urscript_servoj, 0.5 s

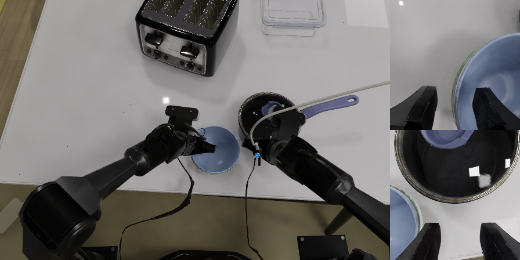R joints 37 82 -56 -20 51 66, 273 -137 145, 41 0 -91, -23 -97 -11, 34. L joints -43 99 -59 5 30 -32, 314 57 77, 36 -22 -91, -23 -96 15, 30. Camera -13 32 903, 40 2 -91, 2 -100 -1
servoj([0.6381, 1.4295, -0.9750, -0.3503, 0.8972, 1.1585]) # right
rq_move(149) # right
servoj([-0.7515, 1.7276, -1.0377, 0.0939, 0.5241, -0.5574]) # left
rq_move(160) # left

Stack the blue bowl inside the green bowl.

rq_move(148) # right
servoj([-0.7585, 1.6541, -1.0461, 0.0900, 0.6151, -0.5455]) # left
rq_move(147) # left
